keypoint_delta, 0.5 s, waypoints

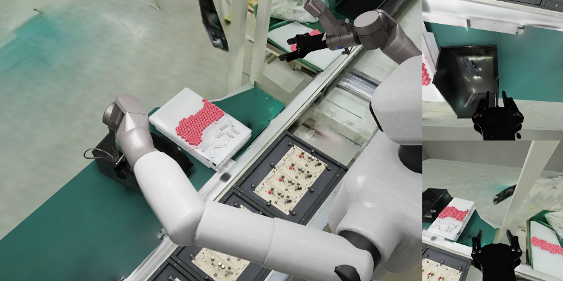R 230 938 1032, -75 57 33, 41 1 91, 70. L -228 1056 675, -15 99 9, -51 0 -86, 36. Camera 1165, 0 81 59, 100 0 0

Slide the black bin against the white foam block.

L500512500518501530481500469
